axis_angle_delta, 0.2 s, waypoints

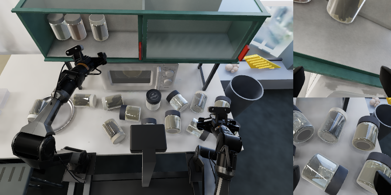R 128 -324 217, 68 -17 -71, -15 -98 9, 99. L 405 221 318, 89 -16 -43, 3 -91 41, 98. Camera -197 -5 918, 54 -3 -84, -1 -100 2

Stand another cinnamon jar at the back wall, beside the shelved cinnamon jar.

right position: 0.0 0.0 0.0; rotation: -0.87 -0.02 0.49 0.1; gripper: 9.9
left position: -2.1 -0.1 -2.2; rotation: -0.71 0.62 0.34 13.7; gripper: 9.9
